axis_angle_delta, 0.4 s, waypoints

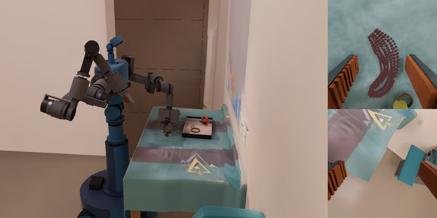R 217 -487 382, 57 0 -82, 48 -81 33, 68. L 363 -42 24, -4 -22 -98, -98 19 -1, 43. Camera 517 -1776 818, -10 93 -34, 99 10 0

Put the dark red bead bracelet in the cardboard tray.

right position: 0.0 0.0 0.0
left position: 0.1 0.1 -0.3; rotation: 0.00 -0.01 -1.00 1.5; gripper: 4.2
